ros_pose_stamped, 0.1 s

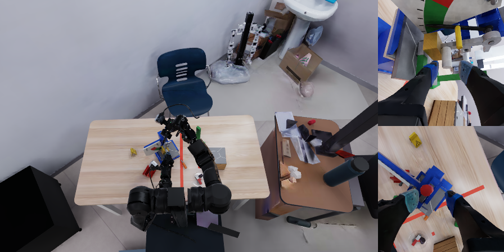R 414 89 288, 22 48 -85, 91 -42 0, 37. L 322 82 171, 98 -2 -20, 18 -39 90, 28. Camera -178 -35 1368, 50 -1 -87, -3 -100 0
right_pose: {position: {x: 0.4142, y: 0.0892, z: 0.2876}, orientation: {x: -0.810, y: -0.519, z: -0.231, w: 0.148}}
right_gripper: {position: 0.0369}
left_pose: {position: {x: 0.3223, y: 0.0820, z: 0.1706}, orientation: {x: 0.652, y: 0.421, z: 0.521, w: 0.355}}
left_gripper: {position: 0.0284}

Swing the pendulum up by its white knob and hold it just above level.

right_pose: {position: {x: 0.4141, y: 0.0984, z: 0.2769}, orientation: {x: -0.805, y: -0.527, z: -0.228, w: 0.150}}
right_gripper: {position: 0.0375}
left_pose: {position: {x: 0.3338, y: 0.0801, z: 0.1677}, orientation: {x: 0.652, y: 0.418, z: 0.525, w: 0.353}}
left_gripper: {position: 0.0081}
